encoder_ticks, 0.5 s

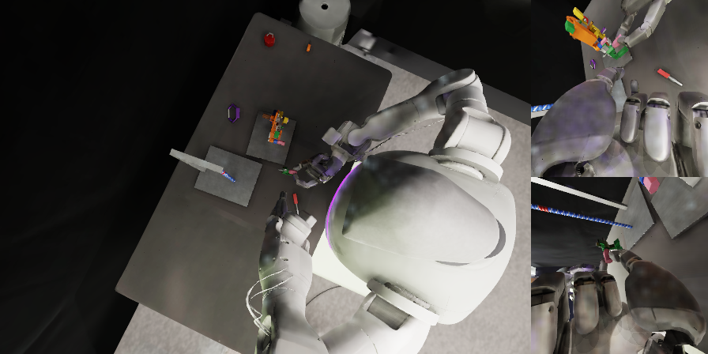R joints -2 -52 50 120 115 -27 -18, 307 -26 162, 88 47 -11, 34 -77 -54, 11, tips -47 -78 195, -45 -94 194, -29 -70 100, -9 -76 95, 8 -85 85. L joints 142 -25 -68 131 71 -29 -10, 304 61 173, 7 -82 -57, -18 55 -82, 22, tips -45 81 193, -43 110 192, -23 78 97, -4 79 90, 17 85 83. Camera 347 107 1089, 4 -9 -100, -90 -44 0
2024,1460,2617,3418,3357,1745,1839,11,-47,-78,195,-45,-94,194,-29,-70,100,-9,-76,95,8,-85,85,3663,1759,1271,3541,2855,1716,1938,22,-45,81,193,-43,110,192,-23,78,97,-4,79,90,17,85,83

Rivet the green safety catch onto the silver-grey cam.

1975,1396,2654,3450,3393,1777,1817,0,-47,-78,195,-45,-94,194,-29,-70,100,-9,-76,95,8,-85,85,3663,1759,1271,3541,2855,1716,1938,25,-44,82,193,-42,109,192,-23,78,97,-4,79,90,17,85,83
